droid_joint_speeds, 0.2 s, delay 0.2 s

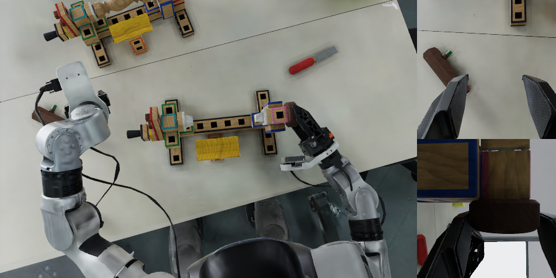R joints 14 -31 -15 -20 -59 -29 -8, 280 -178 138, 91 40 12, -14 2 99, 51. L joints -74 56 -30 26 -112 70 64, 399 229 147, 57 20 -80, 16 -98 -13, 50. Camera 146 32 834, 16 -4 -99, -22 -98 0

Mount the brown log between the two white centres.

[0.00, 0.00, 0.00, 0.00, 0.00, 0.00, 0.00, 0.89, 0.59, -0.41, 0.75, -0.11, 0.58, -0.37, 0.37, 0.38]
